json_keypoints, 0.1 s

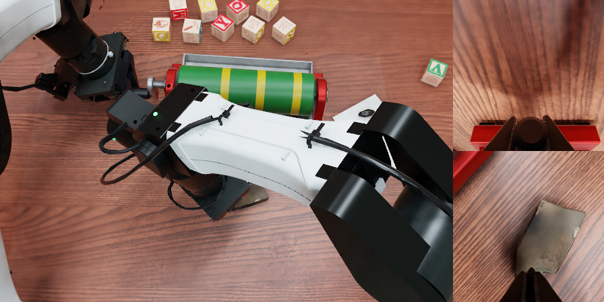R 246 9 48, 15 -21 -97, -75 -67 3, 6. L 415 154 39, -1 -38 -92, 100 -8 2, 18. Camera -2 2 715, 42 0 -91, 0 -100 0
{"right": {"points": [228.8, 34.7, 163.5, 256.0, 17.4, 47.2, 236.9, 0.4, 48.1]}, "left": {"points": [416.2, 199.3, 150.0, 433.9, 151.9, 39.5, 396.0, 155.1, 38.7]}}

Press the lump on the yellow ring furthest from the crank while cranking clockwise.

{"right": {"points": [227.1, 35.2, 166.5, 255.2, 15.5, 51.1, 239.6, 2.2, 51.4]}, "left": {"points": [410.6, 199.4, 139.3, 421.4, 153.3, 27.8, 387.9, 156.1, 28.5]}}
